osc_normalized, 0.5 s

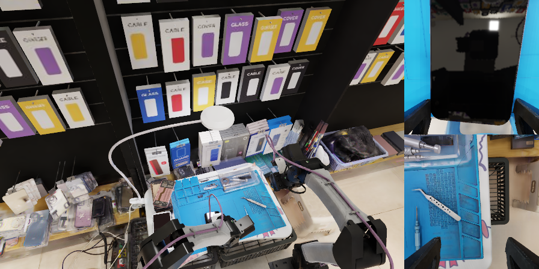R 273 -312 168, 33 1 -94, 0 -100 -1, 54. L 151 -31 19, 25 5 -97, 4 -100 -5, 71. Camera -139 99 1000, 66 -14 -74, -21 -98 0

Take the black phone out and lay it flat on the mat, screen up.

[0.000, 0.000, 0.000, 0.000, 0.000, 0.000, -0.21, 0.061, -0.164, -0.021, 0.007, 0.001, -0.003, 0.32]
